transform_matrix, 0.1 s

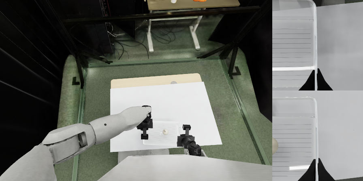R 228 -239 91, 46 -3 -89, -7 -100 0, 3. L 278 11 94, -32 4 -95, 7 100 1, 3. Base. Camera 159 56 1043, 40 0 -92, -3 -100 -1
right matrix: 0.888 -0.068 0.455 0.228 -0.062 -0.998 -0.028 -0.239 0.456 -0.004 -0.890 0.091; gripper: 0.003
left matrix: -0.945 0.069 -0.319 0.278 0.061 0.997 0.035 0.011 0.321 0.014 -0.947 0.094; gripper: 0.003
base: 0.000 0.000 0.000

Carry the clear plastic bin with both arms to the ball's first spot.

right matrix: 0.880 -0.111 0.463 0.221 -0.098 -0.994 -0.053 -0.246 0.466 0.001 -0.885 0.085; gripper: 0.000
left matrix: -0.945 0.112 -0.308 0.282 0.103 0.994 0.045 0.002 0.311 0.010 -0.950 0.087; gripper: 0.000
